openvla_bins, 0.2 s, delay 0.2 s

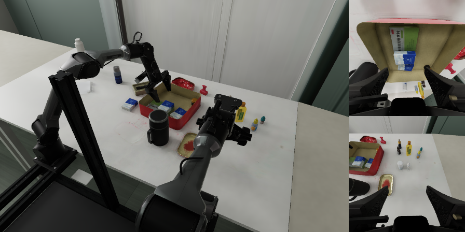R 165 51 704, 28 18 94, 90 29 -32, 97. L -55 -105 1013, 33 79 52, 51 -62 60, 93. Camera 703, 0 -74 -67

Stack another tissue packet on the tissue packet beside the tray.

128 128 128 128 128 128 246 131 141 137 124 127 133 238
